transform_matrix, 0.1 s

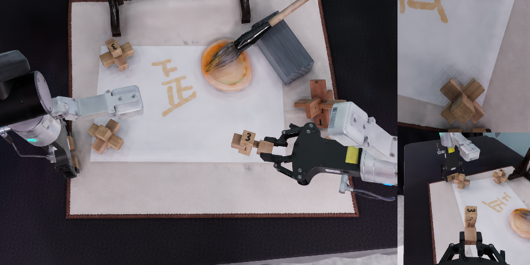R 345 -106 144, 27 87 -42, 95 -30 -1, 18. L 388 239 23, 1 -1 -100, -97 -24 0, 61. Camera 143 -5 860, 31 1 -95, -3 -100 -2
right matrix: 0.140 0.953 0.268 0.345 0.398 -0.302 0.866 -0.106 0.907 -0.014 -0.421 0.144; gripper: 0.018
left matrix: 0.237 -0.971 0.006 0.388 -0.971 -0.237 -0.014 0.239 0.015 -0.003 -1.000 0.023; gripper: 0.061

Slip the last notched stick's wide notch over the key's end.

right matrix: 0.133 0.956 0.263 0.345 0.394 -0.295 0.871 -0.079 0.909 -0.013 -0.416 0.145; gripper: 0.000
left matrix: 0.213 -0.976 0.048 0.390 -0.977 -0.213 -0.007 0.237 0.017 -0.046 -0.999 0.049; gripper: 0.020
